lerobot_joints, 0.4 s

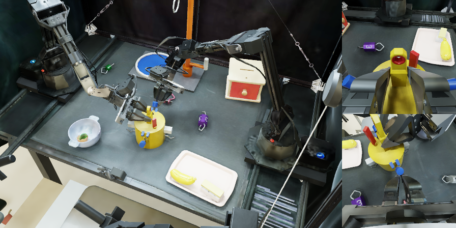R joints -18 27 5 49 68 -115, -11 -7 83, -67 19 -71, 27 96 0, 0. L joints -26 16 33 -65 -39 42, -110 -23 122, 17 -90 -40, -98 -18 -1, 24. Camera -772 -386 948, 62 26 -74, 39 -92 0
{"right_j1.pos": -18.2, "right_j2.pos": 26.7, "right_j3.pos": 5.1, "right_j4.pos": 49.2, "right_j5.pos": 68.4, "right_j6.pos": -115.1, "right_grip.pos": 0, "left_j1.pos": -26.4, "left_j2.pos": 15.7, "left_j3.pos": 32.9, "left_j4.pos": -64.8, "left_j5.pos": -39.3, "left_j6.pos": 42.4, "left_grip.pos": 38}

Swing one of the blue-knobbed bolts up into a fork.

{"right_j1.pos": -16.9, "right_j2.pos": 24.2, "right_j3.pos": 5.4, "right_j4.pos": 49.1, "right_j5.pos": 68.5, "right_j6.pos": -113.1, "right_grip.pos": 1, "left_j1.pos": -26.4, "left_j2.pos": 15.6, "left_j3.pos": 32.9, "left_j4.pos": -64.9, "left_j5.pos": -39.3, "left_j6.pos": 42.4, "left_grip.pos": 0}
